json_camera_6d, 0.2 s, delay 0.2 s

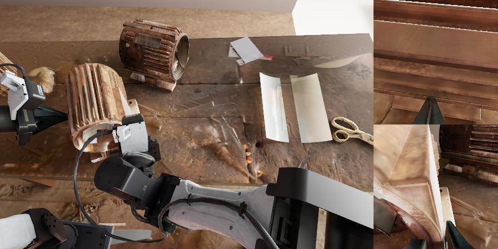R -136 13 509, -31 -68 66, 95 -22 22, 17. L -296 -19 492, 70 -7 72, 49 77 -40, 0. Camera 554, -5 -46 -89
{"right": {"position": [-0.136, 0.013, 0.509], "rotation": [0.003, -0.700, -0.714, 0.949, -0.223, 0.222], "gripper": 0.017}, "left": {"position": [-0.296, -0.019, 0.492], "rotation": [0.523, -0.631, -0.572, 0.493, 0.772, -0.401], "gripper": 0.000}}

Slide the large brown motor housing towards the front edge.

{"right": {"position": [-0.091, -0.003, 0.494], "rotation": [-0.022, -0.657, -0.754, 0.980, -0.162, 0.113], "gripper": 0.000}, "left": {"position": [-0.259, -0.020, 0.483], "rotation": [0.451, -0.629, -0.634, 0.443, 0.774, -0.452], "gripper": 0.000}}
